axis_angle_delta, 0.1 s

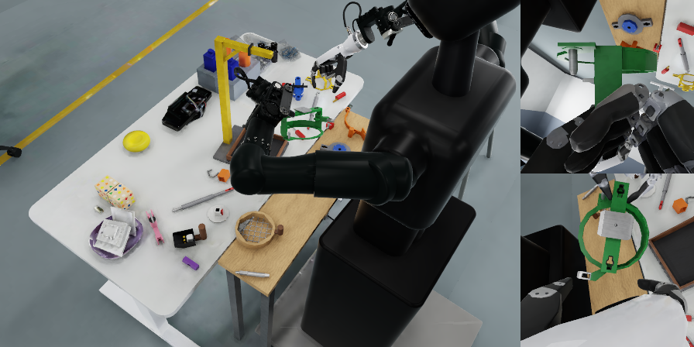R 346 -113 297, -18 70 -69, 94 -9 -33, 68, tips -14 101 193, -13 191 200, -26 128 150, -48 134 143, -69 139 137. L 369 18 272, -39 -80 -46, 89 -22 -39, 22, tips 57 134 191, 60 179 201, 60 135 146, 80 139 136, 101 145 128. Camera -145 775 1143, 40 -48 -78, -77 -64 0

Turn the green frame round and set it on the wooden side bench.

right position: 0.6 1.7 0.6; rotation: 0.26 0.12 -0.96 1.5; gripper: 6.5
left position: 0.0 0.0 0.0; gripper: 0.0; index: 0.0 -0.1 0.0
